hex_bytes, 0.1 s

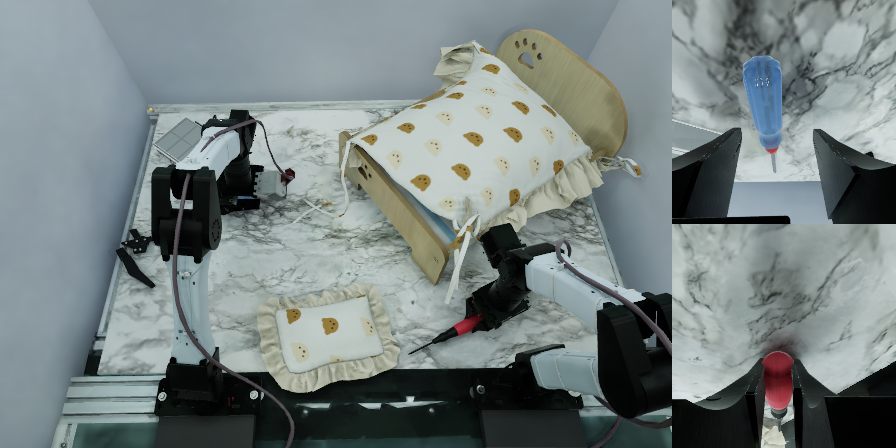R 274 941 308, -2 100 -1, 45 0 -89, 21. L -278 931 609, -11 99 2, -1 1 -100, 61. Camera 957, -1 87 50, 100 2 0

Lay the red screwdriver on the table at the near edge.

800800800800800800FFF802805814800800800535
